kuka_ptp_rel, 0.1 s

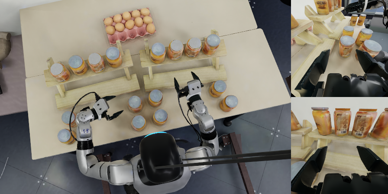R joints -19 -28 -17 -39 41 57 -7, 345 -178 151, 96 18 -19, 18 -98 0, 74. L joints -26 47 3 -5 -27 23 -68, 284 123 110, 30 -89 -34, -95 -32 0, 68. Camera 12 48 1270, 24 -4 -97, -17 -99 0

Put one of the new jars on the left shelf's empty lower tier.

R: PTP_REL {A1 0.04, A2 0.12, A3 0.07, A4 -0.05, A5 0.10, A6 -0.01, A7 -0.10}
R: GRIP(74.2)
L: PTP_REL {A1 0.23, A2 -0.28, A3 -0.47, A4 -0.86, A5 0.09, A6 0.26, A7 0.57}
L: GRIP(66.4)
